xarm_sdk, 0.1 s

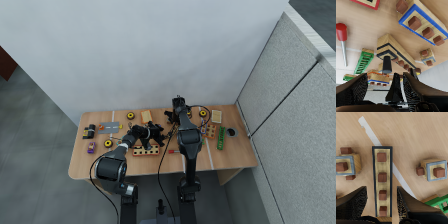R 381 -117 67, 2 1 -100, -53 -85 -1, 43. L 294 -36 108, 32 -62 -71, 90 44 2, 51. Camera -173 -37 1026, 56 -3 -83, -4 -100 0
right.set_servo_cartesian([381.1, -116.9, 66.9, -179.2, -0.7, -31.7])
right.set_gripper_position(368)
left.set_servo_cartesian([293.7, -36.2, 108.0, 178.0, 44.4, 114.8])
left.set_gripper_position(438)

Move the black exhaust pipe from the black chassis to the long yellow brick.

right.set_servo_cartesian([379.9, -114.9, 67.8, -179.6, -1.0, -32.0])
right.set_gripper_position(375)
left.set_servo_cartesian([294.3, -37.2, 104.6, 180.3, 45.0, 118.8])
left.set_gripper_position(444)
